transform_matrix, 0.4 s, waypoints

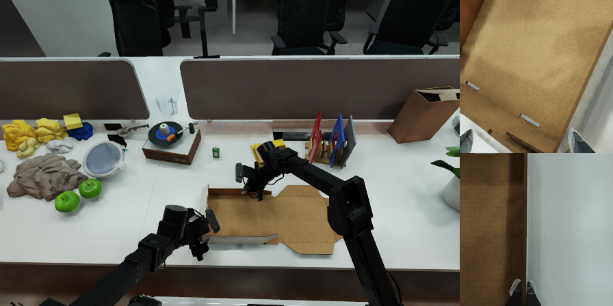R 429 41 39, -3 59 -81, 100 1 -3, 3. L 262 186 63, 52 -38 -76, -83 -42 -36, 67. Camera -66 76 819, 66 3 -75, 2 -100 -2
right matrix: 0.008 1.000 -0.026 0.429 0.807 0.009 0.590 0.041 0.590 -0.026 -0.807 0.039; gripper: 0.003
left matrix: 0.185 -0.834 0.520 0.262 -0.821 -0.422 -0.385 0.186 0.540 -0.356 -0.763 0.063; gripper: 0.067

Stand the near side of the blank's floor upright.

right matrix: 0.007 0.999 -0.034 0.427 0.817 0.014 0.577 0.042 0.577 -0.031 -0.816 0.037; gripper: 0.000
left matrix: 0.117 -0.917 0.380 0.253 -0.833 -0.299 -0.465 0.168 0.540 -0.262 -0.800 0.058; gripper: 0.066
